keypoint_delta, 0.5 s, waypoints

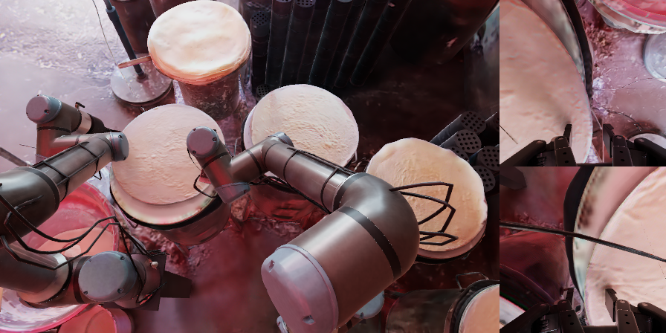R -86 946 420, 6 96 27, -97 0 23, 44. L -447 957 505, 20 95 23, -96 15 22, 43. Camera 1775, 1 92 39, 100 -1 0

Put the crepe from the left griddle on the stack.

R500494501461499508539500489 L501500500536494491460507508
